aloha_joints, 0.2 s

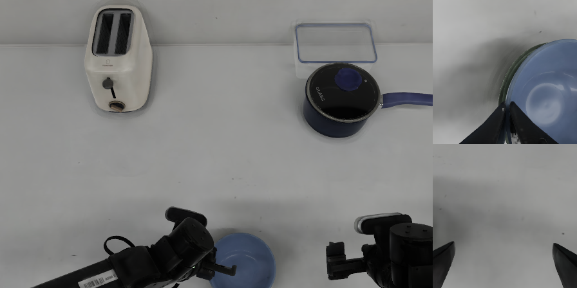R joints 6 42 44 -52 -5 0, 224 -267 143, 59 16 -79, 15 -98 -8, 87. L joints -55 86 55 -27 -4 -38, 220 1 79, 34 -40 -85, -33 -90 29, 4. Camera 14 -25 912, 48 1 -88, 1 -100 -1
[-0.954, 1.498, 0.963, -0.466, -0.075, -0.656, 0.05, 0.097, 0.737, 0.771, -0.908, -0.092, -0.002, 0.99]

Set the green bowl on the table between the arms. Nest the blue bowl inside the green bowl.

[-0.953, 1.505, 0.943, -0.431, -0.086, -0.666, 0.20, 0.097, 0.737, 0.771, -0.908, -0.092, -0.002, 0.99]
